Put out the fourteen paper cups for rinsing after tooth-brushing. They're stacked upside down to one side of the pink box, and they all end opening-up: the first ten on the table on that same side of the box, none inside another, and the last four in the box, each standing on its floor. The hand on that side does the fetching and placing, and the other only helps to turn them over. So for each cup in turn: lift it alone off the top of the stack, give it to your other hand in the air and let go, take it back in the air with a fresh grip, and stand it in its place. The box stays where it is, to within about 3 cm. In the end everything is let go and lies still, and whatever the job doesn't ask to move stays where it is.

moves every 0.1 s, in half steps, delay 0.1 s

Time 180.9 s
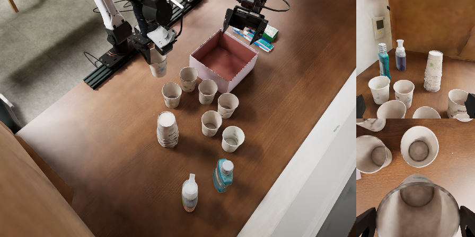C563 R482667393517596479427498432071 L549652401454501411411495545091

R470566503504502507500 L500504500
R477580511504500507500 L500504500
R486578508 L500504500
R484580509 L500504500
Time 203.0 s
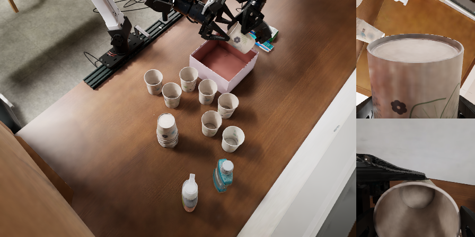C563 R542650406587522456456496411071 L548656401454502411542412476066

R499500499500500500495
R499500499500500500495 L500498500500500500527
R499500499500500500495 L500500500500500500527
R487500474500500500505 L500498500500500500515
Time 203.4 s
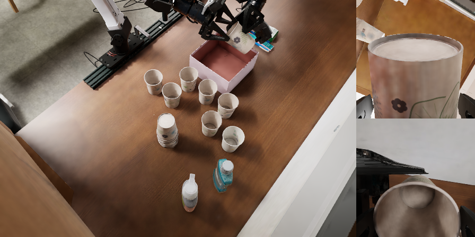C563 R542650405587522455455496411071 L548656401454502411542412476091

R473500448
R474502455
R468502464500492500500
R461510465500488503500
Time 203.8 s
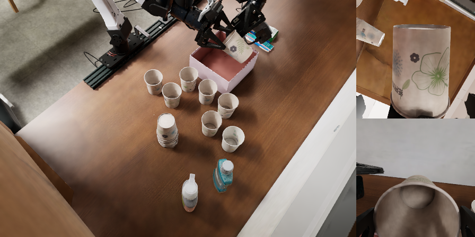C563 R538649395584521451450497413071 L548656401454502411542412476092

R467514476501488504500
R464528509508486520500
R459540536516484534500
R451526541517486536500 L500498500478500457500
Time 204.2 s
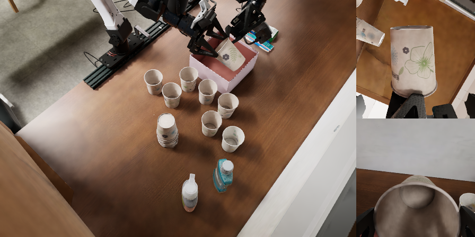C563 R530655391581535454452496412071 L548656401454502411542412476092

R451498538513490529500 L500498500457500417500
R454488538513490526500 L500496500439500384500
R451496538516492529500 L500496500431500367500
R452502540516492532500 L500496500426500358500
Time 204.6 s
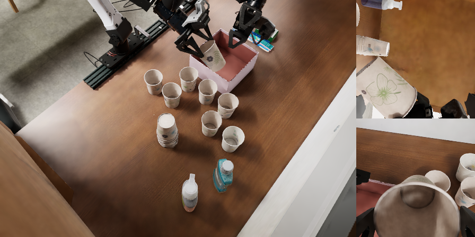C563 R521658396573555460454495411071 L549656401454503411507400493092

R454504538516492532500 L500496500425500354500
R454504538518492530500 L500496500423500352500
R452506540518492530500 L500496500422500351500
R452510540519492532500 L500496500422500351500
